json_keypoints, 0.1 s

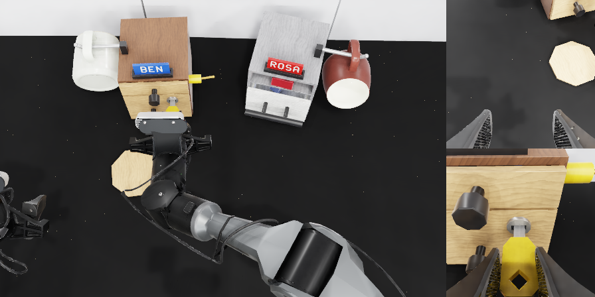R 434 75 88, 91 2 -41, 2 -100 -1, 26. L 248 292 184, 64 -13 -76, -22 -98 -1, 49. Camera 22 -14 884, 40 -1 -92, -2 -100 0
{"right": {"points": [324.1, 72.8, 136.3, 433.3, 98.3, 87.7, 434.2, 52.6, 87.4]}, "left": {"points": [171.1, 307.7, 274.8, 240.1, 258.1, 183.4, 255.2, 325.0, 184.3]}}

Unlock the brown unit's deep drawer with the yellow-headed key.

{"right": {"points": [334.5, 73.5, 137.3, 443.5, 96.8, 88.7, 444.7, 57.3, 88.4]}, "left": {"points": [171.0, 307.7, 274.7, 240.1, 258.5, 183.3, 255.1, 324.6, 184.2]}}
